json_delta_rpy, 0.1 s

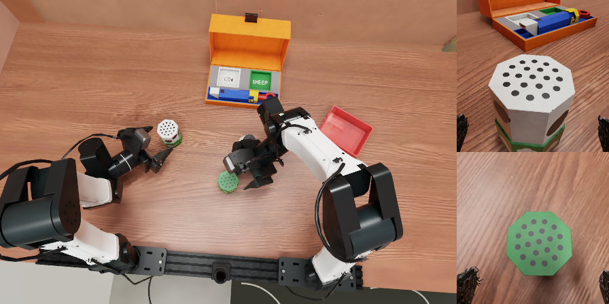R 244 -32 72, -32 55 -77, 87 50 0, 86. L 329 206 61, 72 -64 -28, -66 -75 2, 90. Camera 56 -8 814, 32 2 -95, 7 -100 1

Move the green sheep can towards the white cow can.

{"right": {"grip": 0.92}, "left": {"position": {"x": -1.3, "y": 0.2, "z": -2.6}, "rotation": {"roll": 0.0, "pitch": 0.2, "yaw": 0.0}, "grip": 0.96}}
